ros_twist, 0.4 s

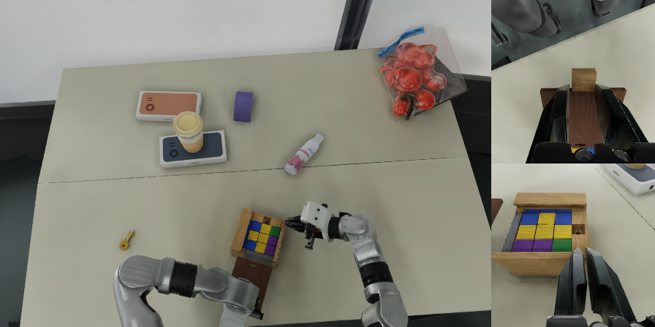R 357 -85 83, 22 87 -44, 97 -25 0, 2. L 160 23 82, -2 1 -100, 27 96 0, 21. Camera 48 -8 1058, 43 3 -90, 3 -100 -2

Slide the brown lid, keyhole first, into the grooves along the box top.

right_twist: {linear: {x: 0.000, y: 0.000, z: 0.000}, angular: {x: 0.00, y: 0.00, z: 0.00}}
right_gripper: {position: 0.002}
left_twist: {linear: {x: 0.002, y: -0.002, z: -0.023}, angular: {x: 0.02, y: -0.02, z: -0.05}}
left_gripper: {position: 0.008}
